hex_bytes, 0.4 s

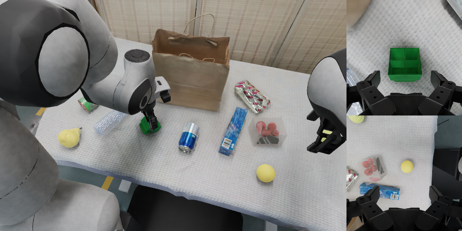R 349 486 265, -1 100 2, -30 2 -95, 85. L -94 745 464, 0 100 0, 45 0 -89, 85. Camera 811, 1 84 54, 100 -1 0

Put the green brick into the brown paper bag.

800800800800800800005803801884800800800000
